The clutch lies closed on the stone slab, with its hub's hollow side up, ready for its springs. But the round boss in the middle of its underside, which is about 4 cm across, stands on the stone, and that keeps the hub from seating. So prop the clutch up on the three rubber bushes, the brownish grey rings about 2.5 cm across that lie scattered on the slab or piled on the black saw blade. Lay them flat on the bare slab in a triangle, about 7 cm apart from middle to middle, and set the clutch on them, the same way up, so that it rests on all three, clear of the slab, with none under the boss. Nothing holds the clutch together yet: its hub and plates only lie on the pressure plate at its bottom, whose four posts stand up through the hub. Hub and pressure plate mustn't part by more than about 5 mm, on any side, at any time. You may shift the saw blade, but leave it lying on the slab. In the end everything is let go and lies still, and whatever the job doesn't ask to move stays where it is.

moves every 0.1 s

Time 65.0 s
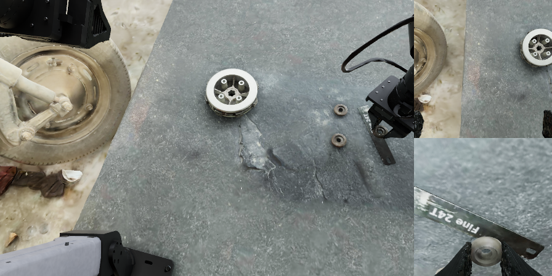C566 R567637314500600496564497423025 L447568324510589545598500478094

R501479505504500499500
R501486504
R501496500
R500502498
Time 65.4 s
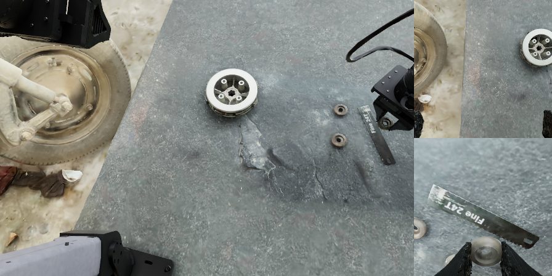C566 R567632316500600500564500423025 L447568324510589545598500478094

R500503499
R500502500
R501502500
R501502500
R500502500
R500502500
R500502500
R501502500
R501502500
R495499501500497500500
R489496503499494500500
R476496506500490500500
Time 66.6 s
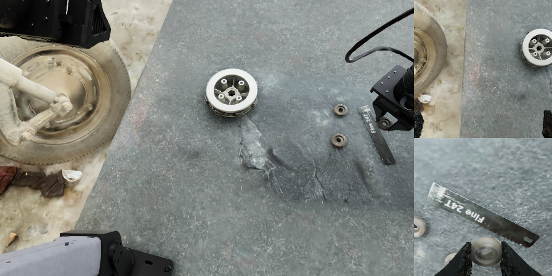C566 R566631316500600500565499424025 L447568324510589545598500478094

R463496510500485500500
R462499510500484500500
R461501511499483500500
R462504511499484500500
